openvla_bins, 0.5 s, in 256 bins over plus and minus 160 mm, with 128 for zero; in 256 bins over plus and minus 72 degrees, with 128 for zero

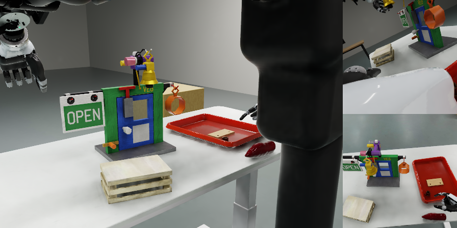R 248 12 1034, -93 20 -31, -28 14 95, 62, tips -28 93 193, -34 179 213, -42 112 160, -63 117 152, -84 123 145. L -318 -61 779, 41 77 49, -57 -20 80, 20, tips 23 122 188, 24 179 198, 32 129 148, 54 134 141, 75 138 136. Camera 391, 0 -97 -25

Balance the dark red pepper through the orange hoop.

187 172 130 172 112 95 151 128 129 128 128 126 128 128 128 128 128 128 128 128 128 128 128 128 128 128 128 128 71 128 128 128 128 128 128 128 128 128 128 128 128 128 128 128
